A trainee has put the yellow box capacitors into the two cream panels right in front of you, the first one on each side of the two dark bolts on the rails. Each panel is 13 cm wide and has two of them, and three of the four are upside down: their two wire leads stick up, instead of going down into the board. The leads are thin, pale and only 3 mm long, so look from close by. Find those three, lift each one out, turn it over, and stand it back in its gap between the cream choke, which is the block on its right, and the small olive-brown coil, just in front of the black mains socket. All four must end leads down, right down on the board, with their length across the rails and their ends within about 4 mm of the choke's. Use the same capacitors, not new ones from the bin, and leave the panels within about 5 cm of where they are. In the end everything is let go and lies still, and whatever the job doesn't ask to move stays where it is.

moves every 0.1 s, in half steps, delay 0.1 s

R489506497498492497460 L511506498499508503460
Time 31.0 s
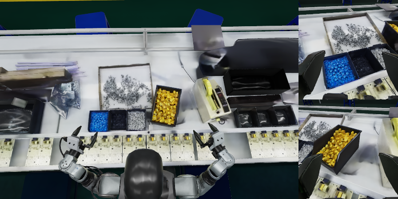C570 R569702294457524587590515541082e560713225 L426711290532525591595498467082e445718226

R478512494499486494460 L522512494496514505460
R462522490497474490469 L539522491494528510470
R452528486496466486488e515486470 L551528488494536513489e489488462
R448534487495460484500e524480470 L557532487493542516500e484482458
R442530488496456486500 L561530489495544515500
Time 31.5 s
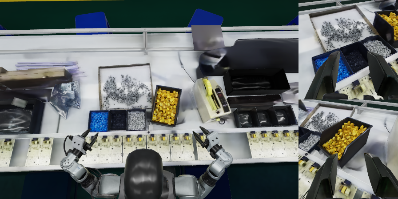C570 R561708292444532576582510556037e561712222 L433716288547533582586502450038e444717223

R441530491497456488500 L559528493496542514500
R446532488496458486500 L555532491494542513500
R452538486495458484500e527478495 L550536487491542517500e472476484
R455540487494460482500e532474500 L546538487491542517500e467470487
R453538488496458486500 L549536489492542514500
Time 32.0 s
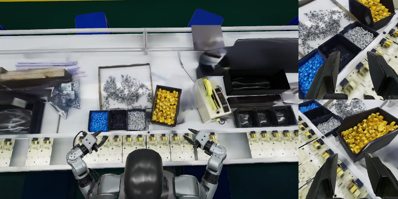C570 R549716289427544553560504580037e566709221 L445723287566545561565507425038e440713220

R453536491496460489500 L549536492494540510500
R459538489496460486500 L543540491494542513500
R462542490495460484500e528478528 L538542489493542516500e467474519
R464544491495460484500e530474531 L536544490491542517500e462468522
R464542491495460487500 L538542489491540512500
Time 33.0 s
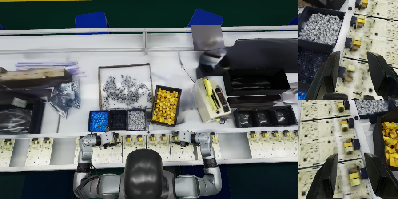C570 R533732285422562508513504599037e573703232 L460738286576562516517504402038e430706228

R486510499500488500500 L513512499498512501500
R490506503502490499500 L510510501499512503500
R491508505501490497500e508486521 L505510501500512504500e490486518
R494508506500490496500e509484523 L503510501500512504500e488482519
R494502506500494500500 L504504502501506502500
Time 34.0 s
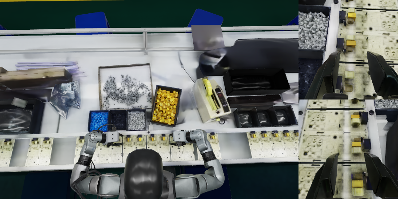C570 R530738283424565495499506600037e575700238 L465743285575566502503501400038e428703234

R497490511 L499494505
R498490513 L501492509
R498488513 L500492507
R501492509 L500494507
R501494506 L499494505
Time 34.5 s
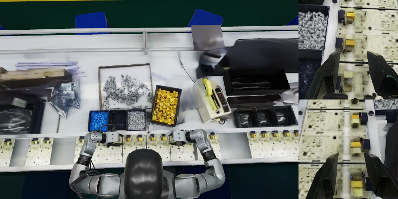C570 R529737283424564495499506600037e575699239 L465743286576565503502501400038e427702234

R500496504 L498496504
hold
hold
hold
hold
R494498497500500493484
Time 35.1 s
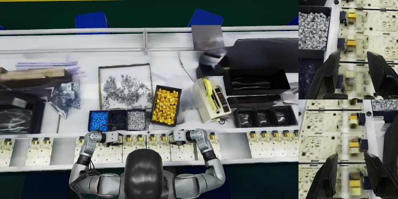C570 R530736284423564496499505600037e575699239 L464742286576565503503502400038e427702234

R488498495501500486484
R479500489501500474492
R476506486500500465500
R477508488502500460500
R482514492502502460500
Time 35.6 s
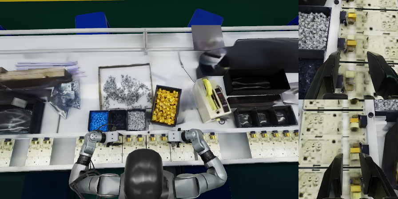C570 R524735283436577497500503600022e576697242 L464742286576565503503502400038e427702234

R489520497502502460500
R495524499500502465500
R497522499499502470500
R500522500499502475500
R502520503500502477500
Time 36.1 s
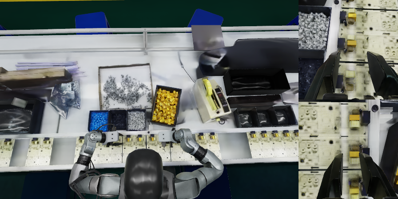C570 R521739284455590499501502600022e573697249 L464742286576565503503502400038e427702234

R502518503500502484500
R502516503501500490500
R504512502
R505508504
R502504503
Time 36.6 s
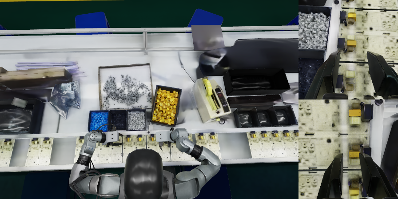C570 R521741284461592499502502600022e571697252 L464742286576565503503502400038e427702234

R502502503
R502502503
R502504503
R501502502
hold
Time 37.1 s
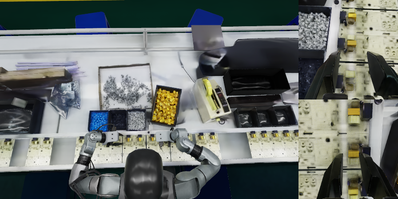C570 R521742284462593499502501600022e571697252 L464742286576565503503502400038e427702234

hold
hold
R498502501
R498504501
R498506501
R501506502
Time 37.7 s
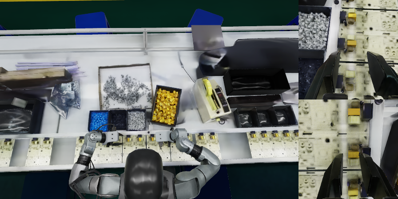C570 R521742284462593499501502600022e571698253 L464742286576565503503502400038e427702234

R501506502
R501506502
R501506502
R502504499
hold
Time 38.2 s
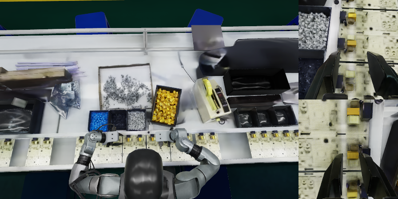C570 R521743285462593499501501600022e571698253 L464742286576565503503502400038e427702234

hold
hold
R503502501
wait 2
R501502502
R501502502
R501504502
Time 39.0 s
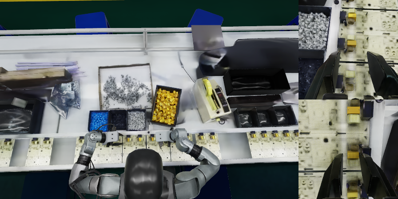C570 R521744285462593499502501600022e571698252 L464742286576565503503502400038e427702234

R500504500
R500504500
R498506501
R498506501
R499508498
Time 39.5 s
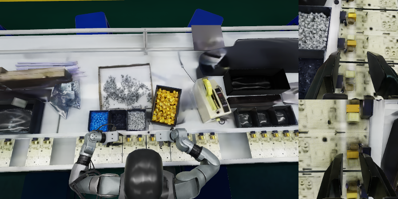C570 R521744285462593499502501600022e571698252 L464742286576565503503502400038e427702234

R500508496
R499506498
hold
hold
hold
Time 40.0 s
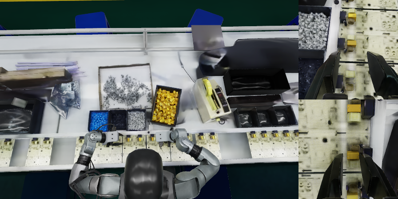C570 R521745285462592499501501600022e571699252 L464742286576565503503502400038e427702234

hold
R501502497501500497478
R501502497501500497478
R500502496499500498485
R501502497497500499485
R501502497498500501485
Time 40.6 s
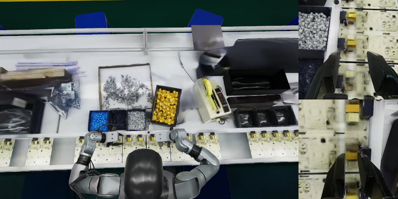C570 R521745285463593501501499600016e570699252 L464742286576565503503502400038e427702234

R500498496
R501492497
R500486496
R497478499
R494470501
R494464506 Le492486502
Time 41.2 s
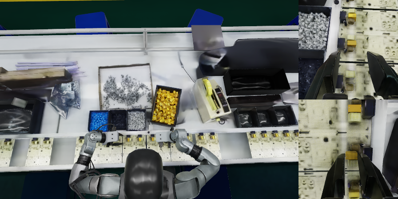C570 R521743284464593499502501600016e571698252 L464742286576565503503502400038e427702234

R493468504502500511490 L504496500501500497491e490484503
R493472504502500520490 L510492497499500494491
R489472504502498534490 L516482500500500488495
R483466507504498542490 L518474499500500484500
R479462512504498546490 L522464501501500478500
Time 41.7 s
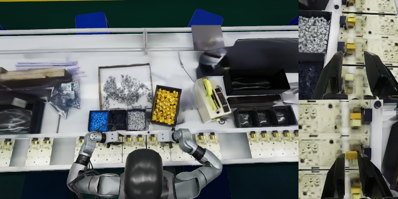C570 R521738283450586497502505600016e573698248 L466740286579561504503502400029e426701234

R477458512505498548490 L526458501503500473500
R472458512505498548490 L531454501502500468500
R468456509505498548490 L531454501502500468500
R467456508505500548490 L531454501501500467500
R467456503502500547490 L532454500501500467500e503504501
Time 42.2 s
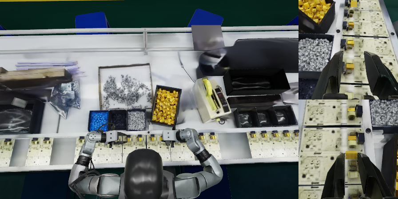C570 R517731284424565498501504600016e573701242 L473731286590543505504502400029e427702234

R465456504502500547490 L532456500501500462500e504508500
R464456503502498547490 L534458498501500462500
R464458503502498547490 L537460499501500458500
R464456503501500548490 L538462501502500457500
R466456502501500548490 L536466502501500455500
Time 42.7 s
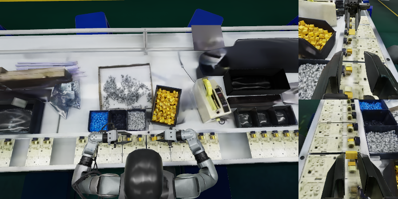C570 R511724284407536498499505600016e569706239 L482723286599514505505502400029e431707233

R468458500501500548490 L535470500500500456500
R469458499502500547490 L534476498500502456500
R472458500502500547490e479516501 L534482498501502455500
R475460501501500546490e480514502 L530488499503502461500
R477464500500500544490 L522494498501502469500e526518508
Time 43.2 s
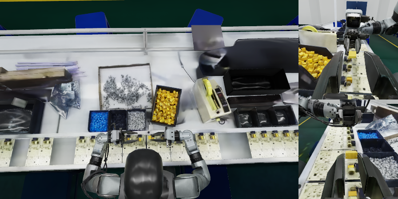C570 R506717284400504498498506600016e563711238 L490718287598480506506502400029e438714234

R484468500502500534490 L515498498500502481500e510506508
R488472500503500528490 L514498496500502484500
R490474499503498528490 L512500497500502488500
R488472500502500531490 L512498497500502488500
R494478501503500524490e497500511 L510500497499502491500
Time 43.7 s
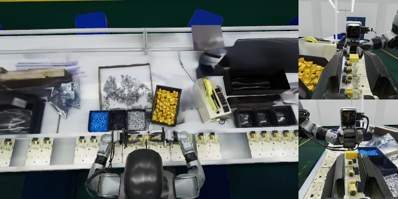C570 R503713283402481498497506600016e558714238 L493717287595468506507501400029e441716235

R497476502503500524490e498498513 L510500497500502493500
R496476500501500530490 L508500498500504493500e498498508
R494478501501500525490 L508500498500504496500e494494510
R498482501501500518490 L507500496
R498484501502500515490 L507500496
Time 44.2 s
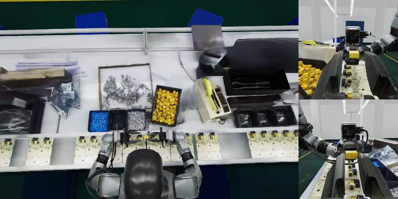C570 R503711284405468498496506600016e556715240 L494717287594465505506502400029e442716236

R498484501503500512490 L505500497
R499488503502500508490e505496509 L505500497
R501488502e510494508
R498490501
R498488501
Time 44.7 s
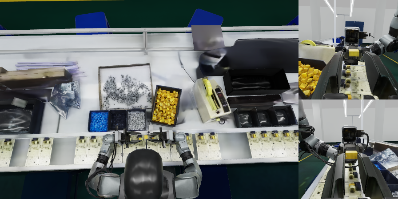C570 R503710283407464497495506600016e556715240 L494717286593465505505501400029e442716236

R501492502
R501492502
hold
hold
hold
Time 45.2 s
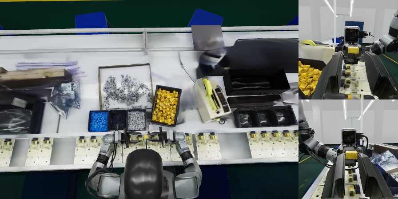C570 R503709283407463497495505600016e556715241 L494717286593465504505501400029e442717236

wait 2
L504500500
L509500499
L513502499
L515504498
L512504497
L511504498
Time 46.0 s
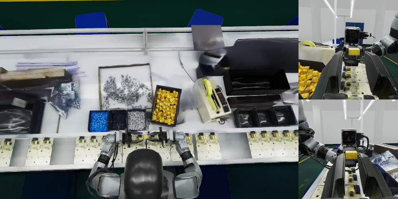C570 R503709284407463497495505600016e556715241 L496717286593464505506501400029e443717236

L513502499
L513502499
L511502498e494496506
L506504499e492494507
L503504498
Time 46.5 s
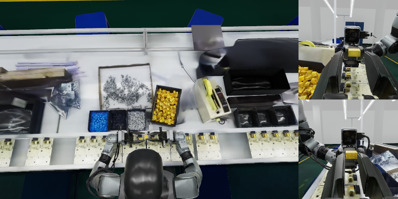C570 R503709284407463497495505600017e556715241 L499717286593465504505502400029e443717237

hold
L498504501
L498504501
hold
hold
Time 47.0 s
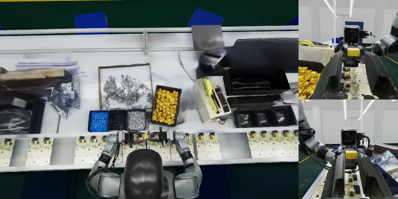C570 R503709284407463497495505600017e556715241 L499717286593464504505501400029e442717237

hold
L497500502499498498500
L495500503
L497500502
hold
L498500501500500500471
L498500501500500500471
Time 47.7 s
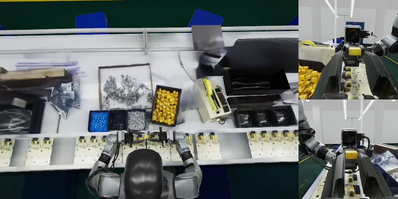C570 R503709284407463497495505600017e556715241 L498718287593464505506501400016e442717237

L498500501500500500485
L498500501500500500485
L498500501500500500485
R500500500500500500514
R500500500500500500513
R500500500500500500510
hold
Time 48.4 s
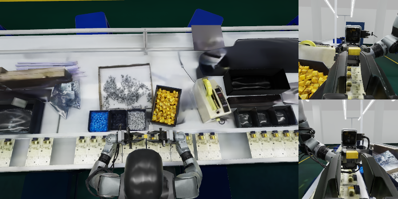C570 R503709284407463497495505600028e556715240 L498718287593464506506501400016e442716237

hold
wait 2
R505500501499506498500 L501502497500500507490
R512500500500512496500 L501504497499500514490
R524502502498522492500 L505510497500500528490
R533502501497528490500e538484459 L509518495499502538490
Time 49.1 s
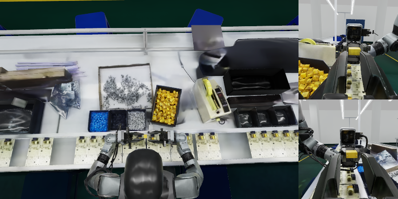C570 R506709284407464504502506600028e559714237 L497718287596471506506501400016e439714237

R546500503498534489500e543478451 L515522494499502545490
R553498503498538489500 L520524491497502546490
R558494508498538492500 L525524492499500545490
R564492511499536491500 L528526493499500545490
R564494511499532491500 L532530491499500545490
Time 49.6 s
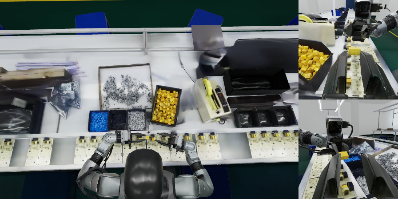C570 R517710284408474530529508595028e566709227 L500722286600506505505502400016e433708240

R567494511499530494500 L533532490498500548490
R568496513499528494500 L536534490498500548490
R570498512498528492500 L536536490498500548490
R570498512498526492500 L535540489498500548490
R570498512499526494500e504486475 L535540489496500549490
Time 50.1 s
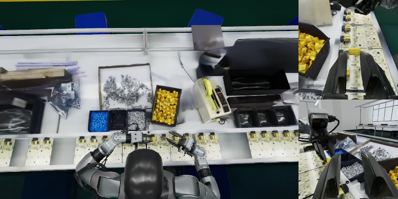C570 R531709285415480548548508587028e570704220 L507727284592539504503503400016e434705249

R572498511499526494500e501490478 L533542490496498549490
R574504512496526493500 L530544492496498551490
R573504510495522491500 L527546491496498551490
R572504511496522493500 L522544494497498550490e587508557
R552504506497516495500 L508536498495496535490
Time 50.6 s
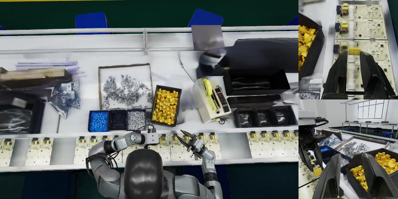C570 R545709288423484562562506578028e571702217 L516733282573568502500503400016e447706263

R544504504497514495500 L504534507498494536490
R540504502497512495500 L509532511500494539490
R533504501498510497500 L511522507501498530490
R528504500498508497500 L502526508500496532490
R523504500498506497500 L504522511500496532490
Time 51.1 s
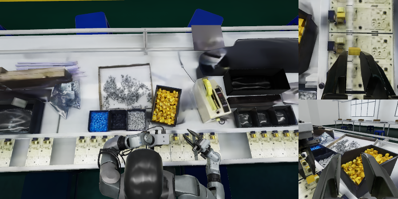C570 R551709288427486567567505574028e572700216 L517737283555583503501502400016e462705270

R521504499498506497500 L510520508499500531490
R518504499498506497500 L502522503497498527490
R513504499 L505518504498498524490
R511504498 L505512504498498520490
R511504498 L502512508500498512490
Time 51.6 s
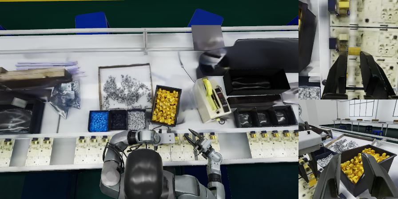C570 R552709289428486568568505573028e572700216 L519740284537593502501502400016e469699274

R510506497 L501514509
R508504498 L506508510
R504502500 L506502510e497478511
L506498510e497480511
L506498503
